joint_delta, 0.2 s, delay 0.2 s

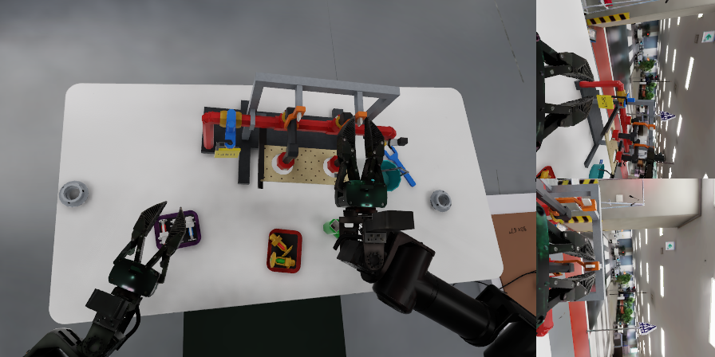R joints -23 -31 55 -114 -28 1 -63, 550 -96 304, 99 -9 13, -8 -99 -6, 24. L joints -6 82 -64 -109 49 -46 19, 420 267 181, 89 -44 -11, -44 -90 0, 29. Camera 306 191 850, 24 -17 -95, -7 -98 16

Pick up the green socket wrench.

R508496504490507500493505 L500500500500500500500501
